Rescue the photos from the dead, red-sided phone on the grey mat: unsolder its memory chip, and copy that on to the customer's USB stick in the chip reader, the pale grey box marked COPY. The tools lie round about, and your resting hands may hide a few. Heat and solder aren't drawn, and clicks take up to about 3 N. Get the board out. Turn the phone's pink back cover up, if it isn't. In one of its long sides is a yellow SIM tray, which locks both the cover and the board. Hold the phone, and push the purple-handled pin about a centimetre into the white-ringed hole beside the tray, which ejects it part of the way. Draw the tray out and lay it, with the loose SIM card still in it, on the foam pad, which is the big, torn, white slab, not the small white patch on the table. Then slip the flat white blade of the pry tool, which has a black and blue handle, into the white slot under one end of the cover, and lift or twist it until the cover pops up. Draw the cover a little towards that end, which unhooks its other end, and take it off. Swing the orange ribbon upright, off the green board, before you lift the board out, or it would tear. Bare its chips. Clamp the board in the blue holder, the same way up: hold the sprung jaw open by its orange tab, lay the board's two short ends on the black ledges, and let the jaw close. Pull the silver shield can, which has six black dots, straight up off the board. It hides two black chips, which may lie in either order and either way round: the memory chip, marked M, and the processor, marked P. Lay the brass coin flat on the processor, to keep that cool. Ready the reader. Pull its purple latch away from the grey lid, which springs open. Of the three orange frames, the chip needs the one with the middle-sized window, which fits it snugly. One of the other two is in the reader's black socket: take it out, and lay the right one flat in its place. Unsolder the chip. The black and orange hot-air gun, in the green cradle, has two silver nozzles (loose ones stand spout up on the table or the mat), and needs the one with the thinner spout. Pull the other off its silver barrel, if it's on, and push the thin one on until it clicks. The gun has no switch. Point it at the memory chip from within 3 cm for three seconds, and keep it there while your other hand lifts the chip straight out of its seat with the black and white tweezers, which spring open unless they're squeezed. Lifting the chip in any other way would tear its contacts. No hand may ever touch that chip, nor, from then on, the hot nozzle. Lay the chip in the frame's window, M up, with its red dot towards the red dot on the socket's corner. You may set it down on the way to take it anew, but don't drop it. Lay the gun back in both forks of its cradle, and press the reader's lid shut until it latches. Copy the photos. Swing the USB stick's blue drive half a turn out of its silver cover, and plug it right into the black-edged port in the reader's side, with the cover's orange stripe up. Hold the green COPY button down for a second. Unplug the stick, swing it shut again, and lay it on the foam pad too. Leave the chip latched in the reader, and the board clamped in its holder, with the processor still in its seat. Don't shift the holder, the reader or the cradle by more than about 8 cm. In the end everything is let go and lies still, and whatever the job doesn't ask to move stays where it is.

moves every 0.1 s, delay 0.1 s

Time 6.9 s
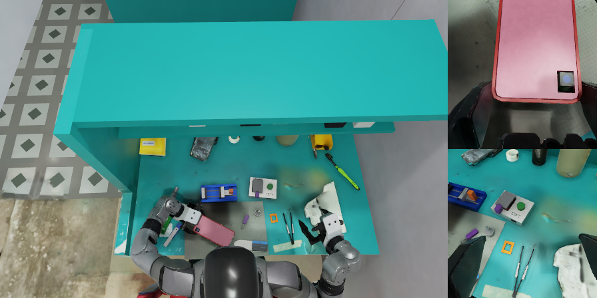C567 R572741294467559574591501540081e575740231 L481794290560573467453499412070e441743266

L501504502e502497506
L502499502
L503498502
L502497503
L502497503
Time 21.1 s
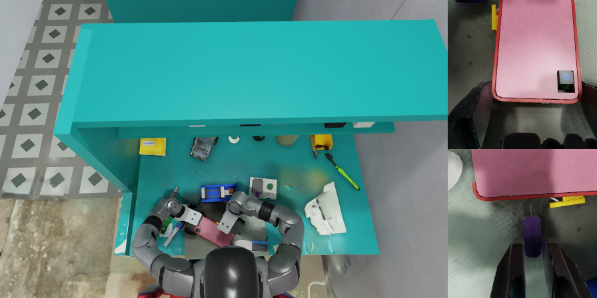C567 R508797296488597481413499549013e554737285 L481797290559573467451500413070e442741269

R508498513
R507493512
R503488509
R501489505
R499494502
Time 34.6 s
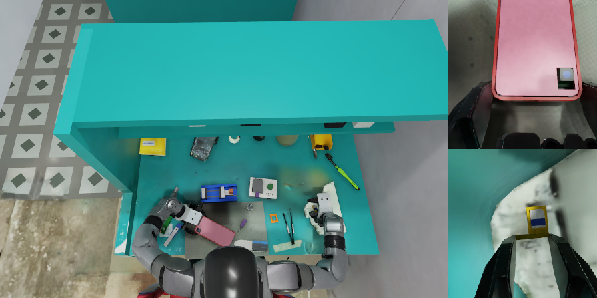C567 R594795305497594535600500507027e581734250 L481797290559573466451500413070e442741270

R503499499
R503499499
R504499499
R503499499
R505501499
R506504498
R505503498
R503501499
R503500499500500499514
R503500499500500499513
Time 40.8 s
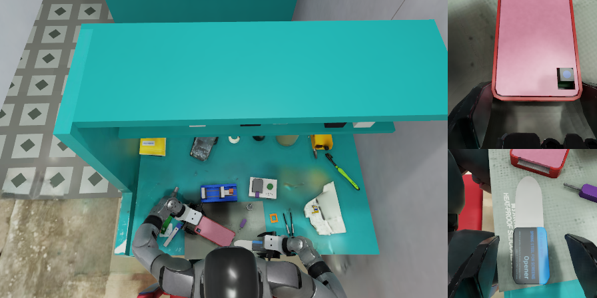C567 R533792273430571506508499600057e579734233 L481797290559573466451500413070e442741270

R501517499
R501517500
R501516499
R501510499
R501505500
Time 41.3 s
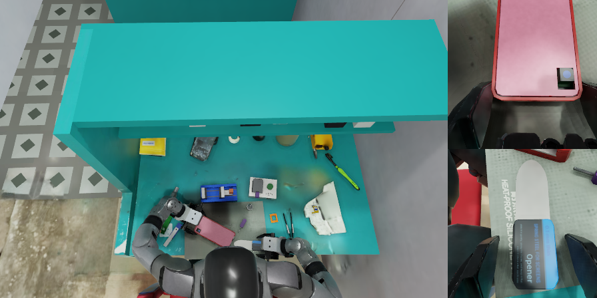C567 R533798273431572506508499600057e578738234 L481797290559573466451500413070e442741270

R501503500
R501503500
R501503500
R501503500
R501503500499502499469
R501503500499502499469
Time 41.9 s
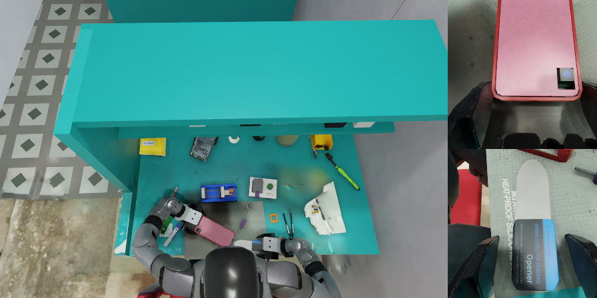C567 R533798272430571505506500600051e577738234 L481797290559573466451500413070e442741270

R502503504501503499482
R502502509502504499491
R502502509502504499491
R502502509502504499491
R502502509502504499490
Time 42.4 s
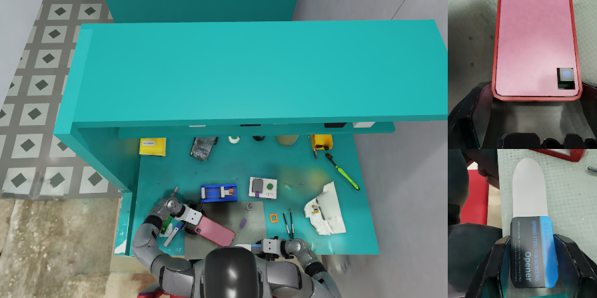C567 R533798270430571502505502600036e577738234 L481797290559573466451500413070e442741270

R502502509502504499490
R502492508502504499490
R502481508502504499490
R502478505502507499490
R498479500502508501490
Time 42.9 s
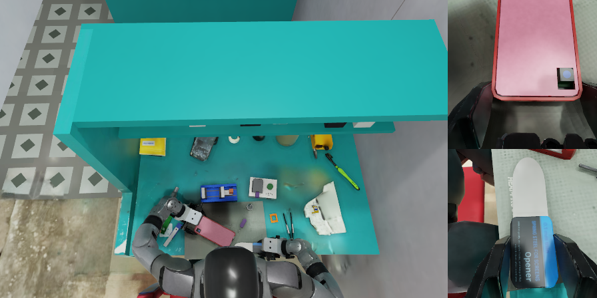C567 R534796271432573505508500600035e578736232 L481797290559573466451500413070e442741270

R499487495502513502490
R500491493502516501490
R501496492502517501490
R500498493502516501490
R501501494502514501490
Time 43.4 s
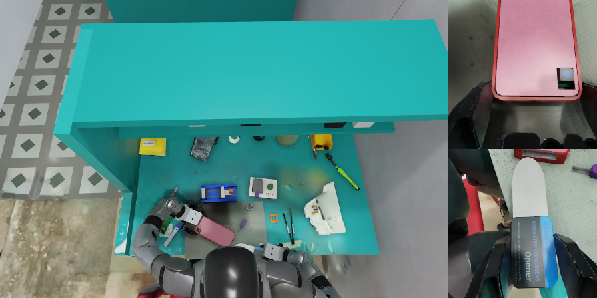C567 R534792267434573519529500596035e578730223 L481797290559573466451500413070e442741270

R501503493502512501490
R498507495502511500490e486503485
R495511496501510500490e485507487
R492509500501506499490
R490508501
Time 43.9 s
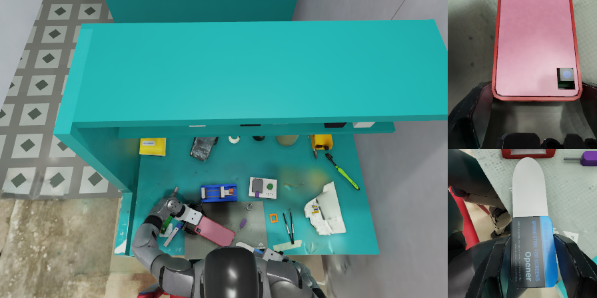C567 R534795266438571533546498589035e573731217 L481797290559573466451500413070e442741270

R492504501
R494501500
R497500498
R497499498
R497499499
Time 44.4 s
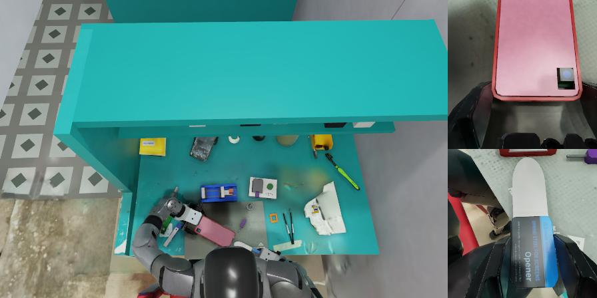C567 R532796266439572534547498588035e571732217 L481797290559573466451500413070e442741270

R497499499
R497499498
R497499498
R497499498
R497499498
R497499498
R497499498
R498500498
R498500498
R498500498
R498500498
R498500498
R498499499
R499499499
R499499499
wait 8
R500501503500500502490
R499502505500500503490
R496502506
R492501506
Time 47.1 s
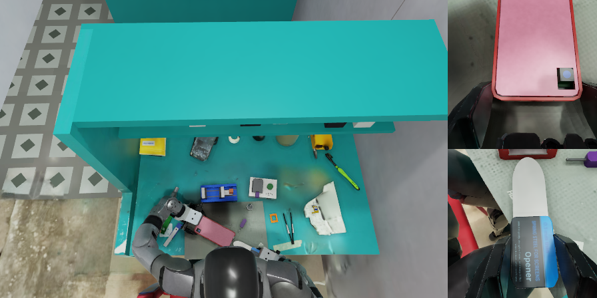C567 R531796267438571534546498589035e571733217 L481797290559573467451500413070e442741270

R490500506
R490499506
R492499505
R493497505
R494493504
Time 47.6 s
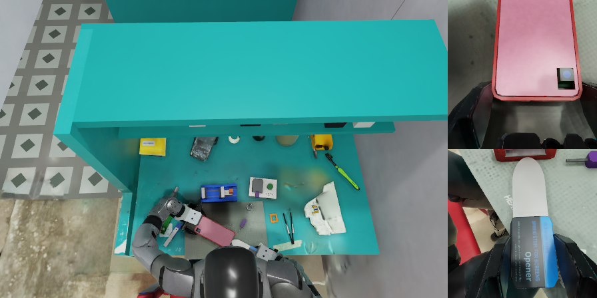C567 R530798268439572533548500588035e571735218 L481797291559573467451500413070e442741270

R494490504
R494488505502499502490
R494487505502499503490
R494489505502499503490
R494491505503500503490
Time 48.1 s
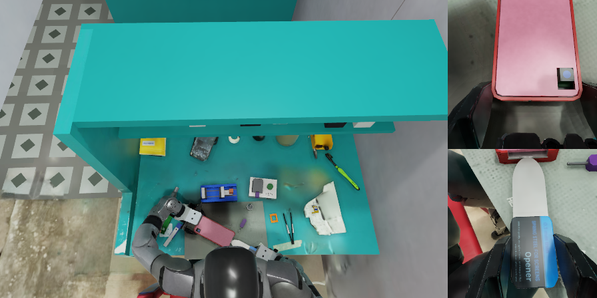C567 R530796268440573532547500588035e571734218 L481797291559573467451500413070e442741270

R494493505503500503490
R494494505503500503490
R502497500
R507498497
R512500496
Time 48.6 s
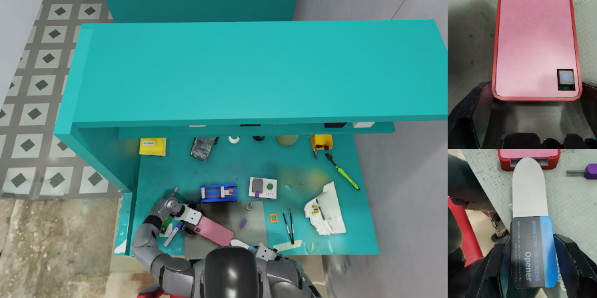C567 R529794268438571533546499589035e571733217 L481797291559573467451500413070e442741270

R515502495
R510501498
R505500500
R502500501
R502500501
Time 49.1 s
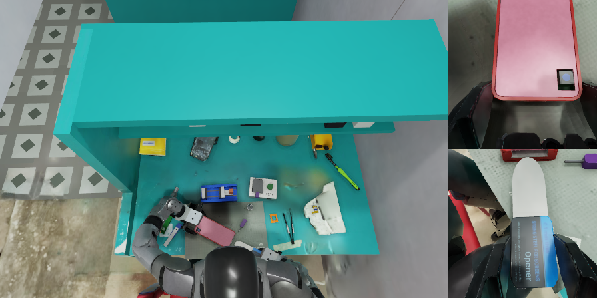C567 R532795266437571533546499589035e572731217 L481797291559573467451500413070e442741270

R502500501
R502500501
R502500501
R502500501
R502500501
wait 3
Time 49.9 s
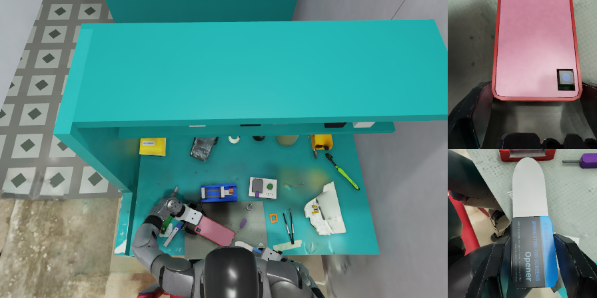C567 R533795266438570534547499588035e572731217 L481797291559573467451500413070e442741270

hold
R503496499
R506491497
R507494497
R506499499
R502507501
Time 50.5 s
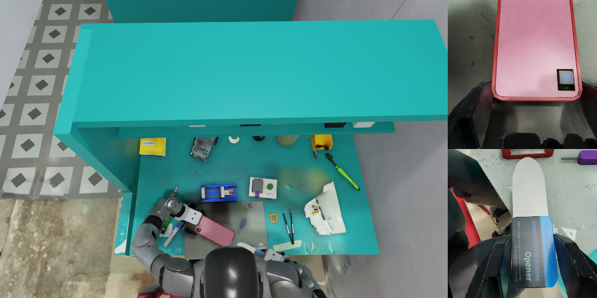C567 R535793265438571533547500588035e573729216 L481797291559573467451500413070e442741270

R498510502
R491509504
R488508503
R492506502
R496503500
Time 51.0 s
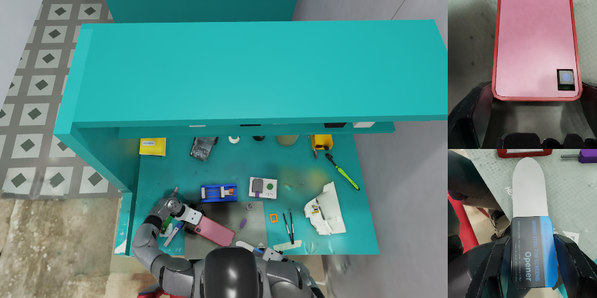C567 R533796266437570534548500588035e572732217 L481797291559573467451500413070e442741270

R498501500
R498500500
R498500500
R498500500
R498500500
R498500500
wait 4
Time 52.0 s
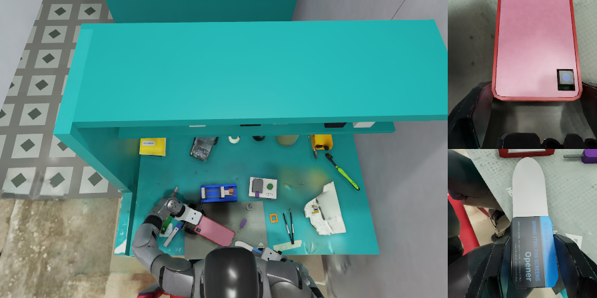C567 R533796266437570533547500588035e572733217 L481797291559573467451500413070e442741270

hold
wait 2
R498501502499501501490
R495501502
R493501503
R493501503
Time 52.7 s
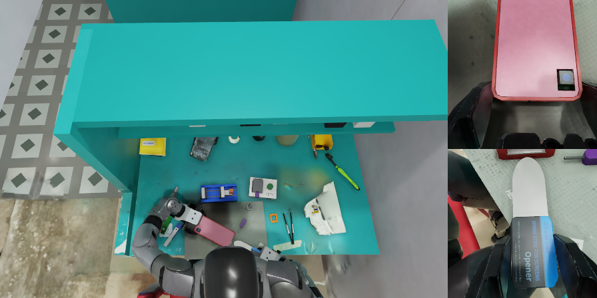C567 R531797267437570534548501588035e571734217 L481797291559573467451500413070e442741270

R493501504
R492500504
R492500504
R490498505
R491497505
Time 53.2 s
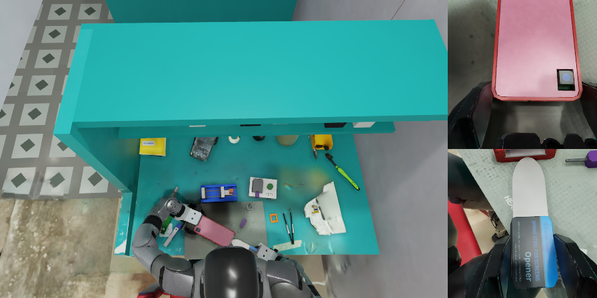C567 R530798268439572533548501587035e570735218 L481797291559573467451500413070e442741270

R492496504502499502490
R493493503502499503490
R493491503502499503490
R493488504503499503490
R493486505503499503490
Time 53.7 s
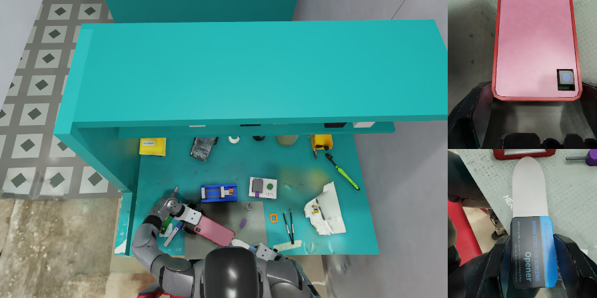C567 R530798268440573532549501587035e570735218 L481797291559574467451500413070e442741270

R492485504503499504490
R492485505503499504490
R492487505503499504490
R493490505503499504490
R493491505503499504490
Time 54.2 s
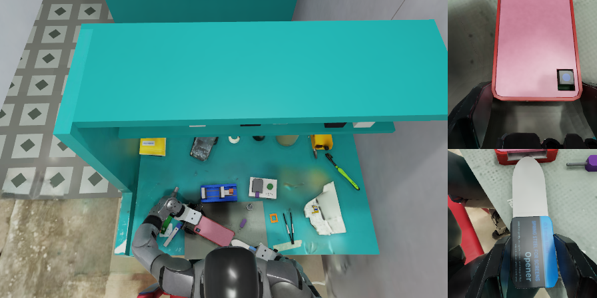C567 R529795268440573532548501588035e571734217 L481797291559573467451500413070e442741270

R495494504502500503490
R500495501502500503490
R506497498502500503490
R510499496502500503490
R513502494
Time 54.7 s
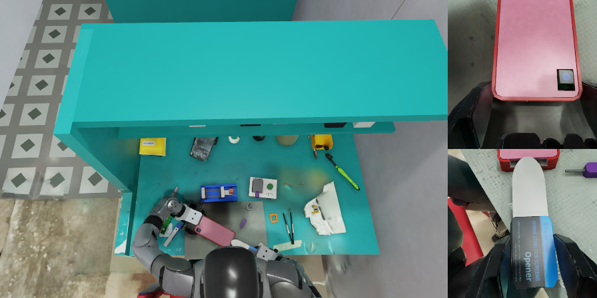C567 R529794268438571533547500588036e571733217 L481797290559573466451500413070e442742270

R510502496 L498500500
R505500498 L498500500
R502499500 L498500500
R502500499 L497501501
R502500500 L497501501
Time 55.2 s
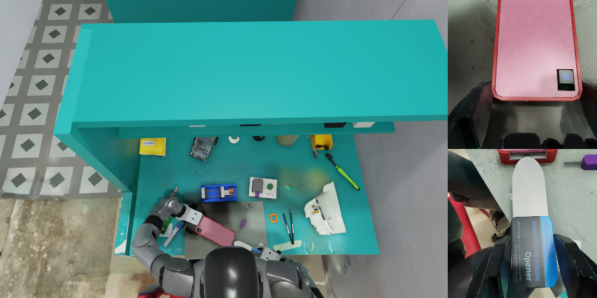C567 R532795267437570533547500588036e572732217 L482797290560573466451500413070e442742270

R502500500 L496501501
R502500500 L497500500
R502500500 L497500500
R502500500 L498500500
L497501501
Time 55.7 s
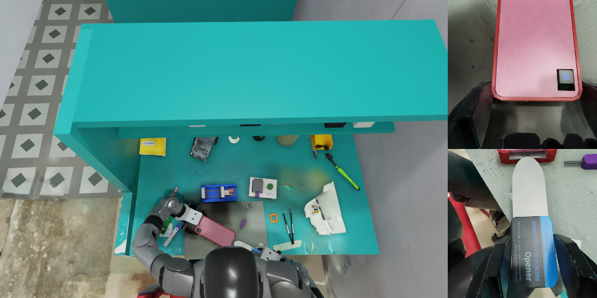C567 R532795267437570533547500588036e572732217 L482797290560573466451500413070e442742270

L497501501
L497501501
L498500500
L498500500
L498500501
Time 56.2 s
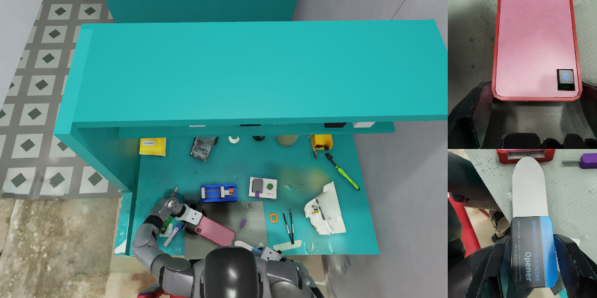C567 R532795267437570534548500588036e572732217 L482797290560573466451500413070e442742270

L497501501
L496501501
L497501501
L497501501
L497500501
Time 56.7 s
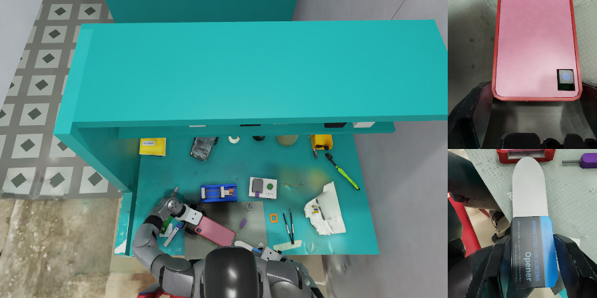C567 R532795267437570534548500588036e572732217 L482797290560573466451500413070e442742270

L498500500
hold
L498500501
L497501501
L497501501
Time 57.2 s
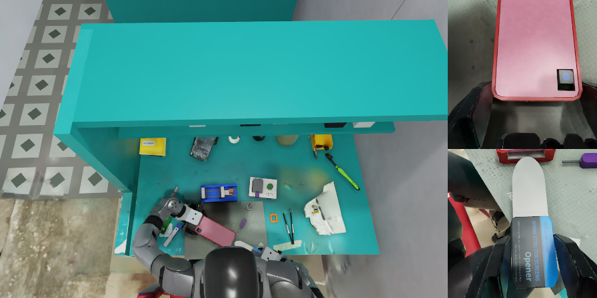C567 R532795267437570534548500588036e572732217 L482797290560573466451500413070e442742270

L497500501
L497500501
R504495497 L498500501
R507491495 L498500501
R508494496 L498500501
R507499498 L497500501
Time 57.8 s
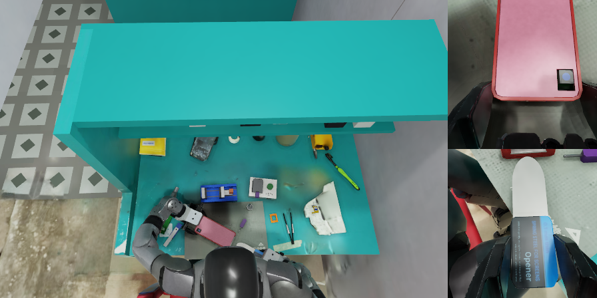C567 R534794265438571533548501588036e572730216 L482797290560573466451500413070e442742270

R503506500 L497500501
R499510501 L498500500
R493509504 L498500501
R489508504 L498500501
R492505502 L498501501
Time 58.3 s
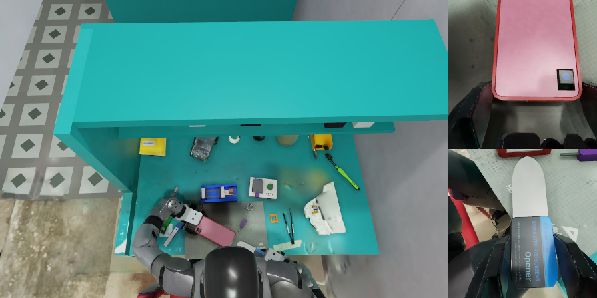C567 R534795266437570534548501588036e572731216 L482797290560573466451500413070e442741270

R496503500 L498501501
R498501500 L498500500
R498500500 L499500500
R498500500
R498500500 L498501501
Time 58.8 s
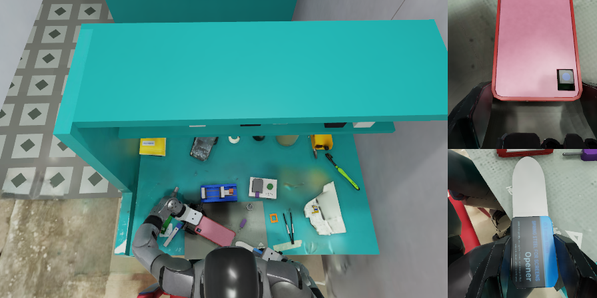C567 R533796266437570534548501588036e572733217 L482797290560573466451500413070e442741270

R498501500 L498501501
R498501500 L498501500
hold
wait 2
R497501501
R495502503499500500490
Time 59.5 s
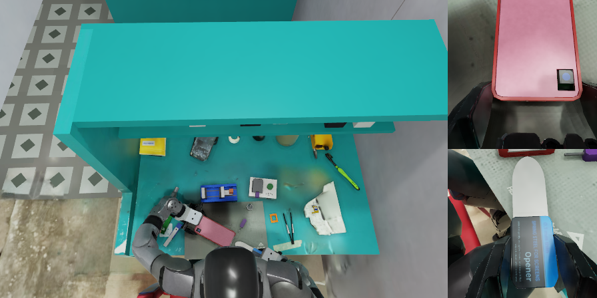C567 R533797266437570533548501588036e571733217 L481797290559573467451500413070e442741270

R493501504
R492501504
R491500504
R491500504
R490500504
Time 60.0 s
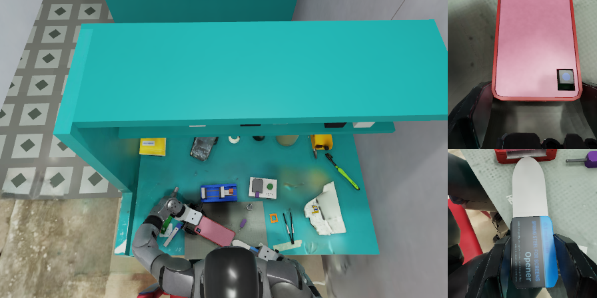C567 R530797268437571533548502588036e571735218 L481797290559573467451500413070e442741270

R489499505
R491498505
R492496505502499502490
R492493504502499502490
R492490504502499503490
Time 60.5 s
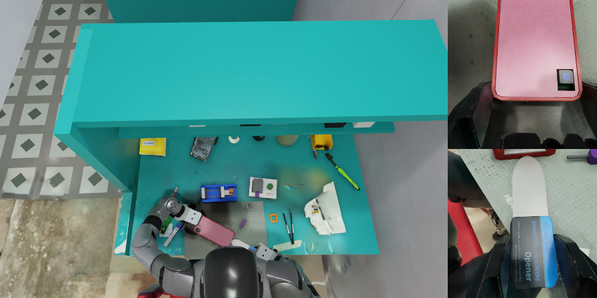C567 R530798268440573532549502587035e570735218 L481797291559574467451500413070e442741269

R492487504503499503490
R493485505503499503490
R492483505503499504490
R492483505503499504490
R492486505503499504490
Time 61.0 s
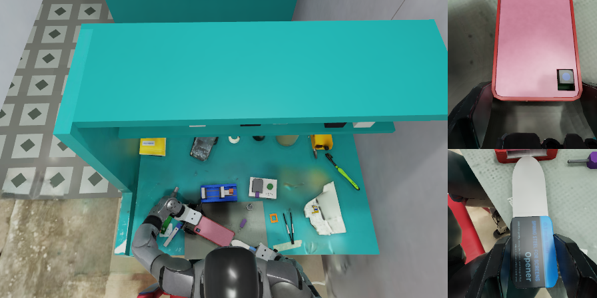C567 R529796268440574531548502588035e571734217 L481797290559573467451500413070e442741269

R495491505503500503490
R495493505503500503490
R495493504503500503490
R500496501502500503490
R506498498502500503490
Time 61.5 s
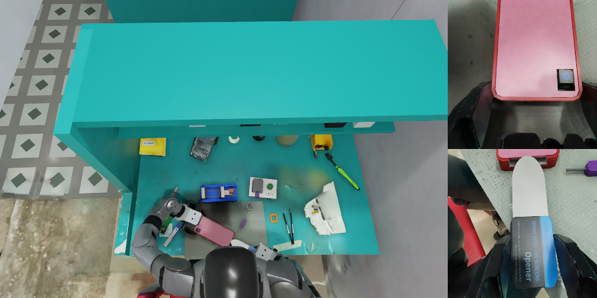C567 R529794268440573532548502588035e571733217 L481797290559573467451500413070e442741270

R510501496502500503490
R515505493 L498500501
R510503496 L498500501
R505500498 L498500501
R502499500 L498500501
